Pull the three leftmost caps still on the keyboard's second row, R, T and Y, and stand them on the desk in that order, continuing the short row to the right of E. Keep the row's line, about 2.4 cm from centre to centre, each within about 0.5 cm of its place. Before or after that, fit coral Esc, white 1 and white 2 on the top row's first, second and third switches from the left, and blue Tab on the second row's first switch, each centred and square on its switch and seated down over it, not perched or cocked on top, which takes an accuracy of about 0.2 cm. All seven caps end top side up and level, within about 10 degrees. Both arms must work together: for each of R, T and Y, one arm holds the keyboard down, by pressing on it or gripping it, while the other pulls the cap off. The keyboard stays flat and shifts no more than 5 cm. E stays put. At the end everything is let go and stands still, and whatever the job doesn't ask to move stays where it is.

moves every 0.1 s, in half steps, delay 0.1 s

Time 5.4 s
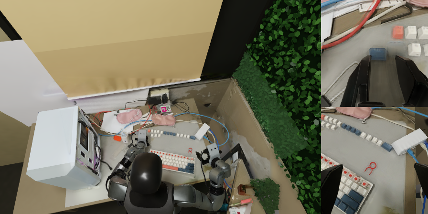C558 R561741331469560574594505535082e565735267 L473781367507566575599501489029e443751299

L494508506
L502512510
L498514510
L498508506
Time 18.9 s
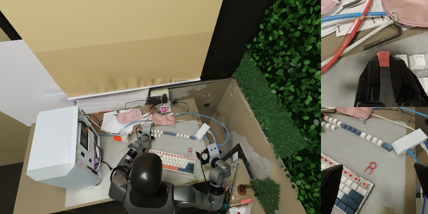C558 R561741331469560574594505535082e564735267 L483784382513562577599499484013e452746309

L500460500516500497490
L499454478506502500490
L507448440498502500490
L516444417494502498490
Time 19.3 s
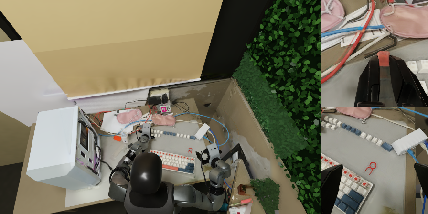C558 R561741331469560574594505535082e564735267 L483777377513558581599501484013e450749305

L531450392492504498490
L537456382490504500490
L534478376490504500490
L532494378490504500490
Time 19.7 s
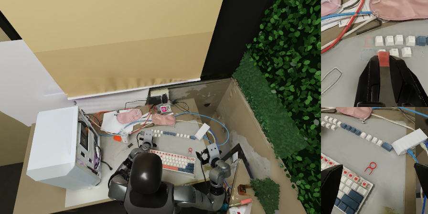C558 R561741331469560574594505535082e564735267 L488771360514562577598499483013e449753297

L517514397492504502490
L512524413494506500490
L499526442
L492524464
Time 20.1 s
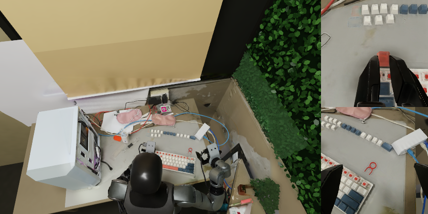C558 R561741331469560574594505535082e564735267 L490775344514565574598500481013e449756288

L497512482
L500508490
L502502494
L500504494
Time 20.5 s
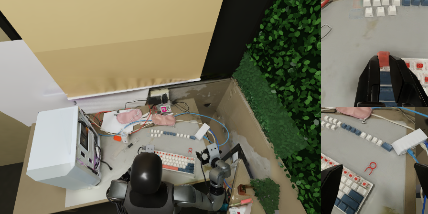C558 R561741331469560574594505535082e564735267 L489776343515564575598500481013e447757285

L500504492
L500504492
L500502494
hold
hold
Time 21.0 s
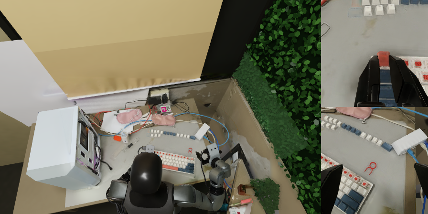C558 R561741331469560574594505535082e564735267 L489776342515565575598499481013e447757285

hold
L498504500
L494506502
L492508502
L490508502
L492508502
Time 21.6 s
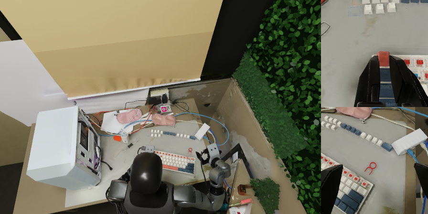C558 R561741331469560574594505535082e564735267 L489777342516565574598499480013e446757284

L494510502
L496508502
L496506502
hold
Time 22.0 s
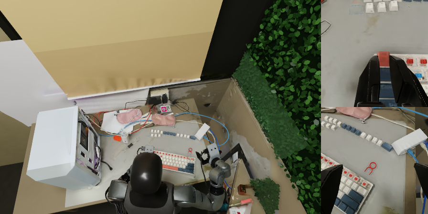C558 R561741331469560574594506535082e564735267 L488778342515565574598499480013e445757284

hold
hold
hold
hold
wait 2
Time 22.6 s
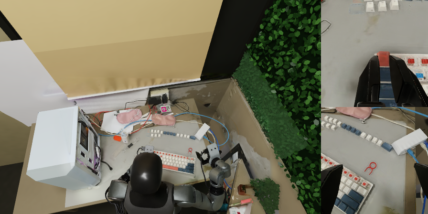C558 R561741331469560574594506535082e564735267 L488779342515565575598499481013e445757284

hold
L500502500
L500504500
L500504500
L500506498
L502506498
L500506498
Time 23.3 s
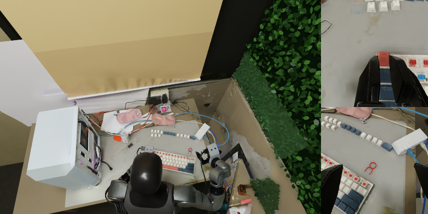C558 R561741331469560574594506535082e564735267 L488779342515565575598500481013e445756284

L502504498
hold
hold
hold
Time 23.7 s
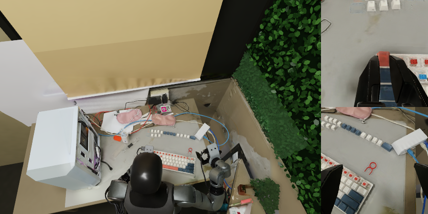C558 R561741331469560574594506535082e564735267 L488780342515565575598500481013e445756284

L500502498
L502502496
L502502496498500500514
L500500498498500500508
L500500500498500500506
hold
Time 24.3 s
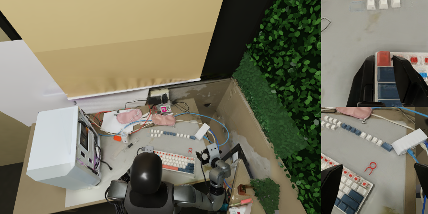C558 R561741331469560574594506535082e564735267 L488780342514565574598500481021e445756283

hold
hold
hold
L502498500
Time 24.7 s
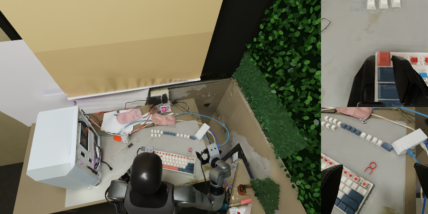C558 R561741331469560574594506535082e564735267 L488780342515566574598500481021e445756284

L500496500
L500490500
L500482500
L502476500
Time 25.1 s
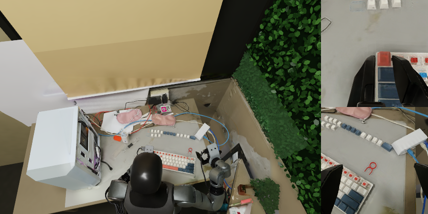C558 R561741331469560574594506535082e564735267 L487778342514566574598500481021e446757284

L502474498
L503476518
L504476536
L495486572500496500500
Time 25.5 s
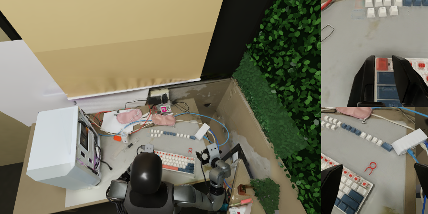C558 R561741331469560574594506535082e564735267 L488773347515564575598500481021e447755290

L486500597498492502500
L481520615496490500500
L480538621496490500500
L483546607498488502500
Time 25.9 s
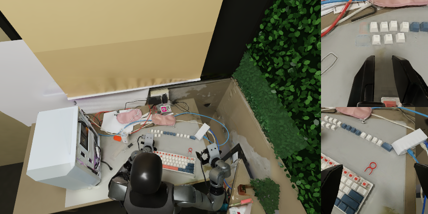C558 R561741331469560574594506535082e564735267 L487776366513566574599499484021e451752301

L490546591500488502500
L499536560500492502500
L504526542
L501512522
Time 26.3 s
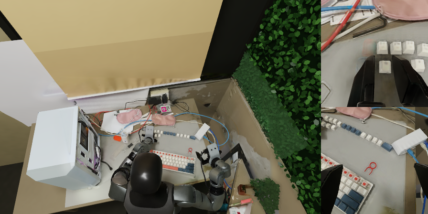C558 R561741331469560574594506535082e564735267 L487782375509567574599499489021e454748307

L501502512
L498494508
L498492508
L500492508
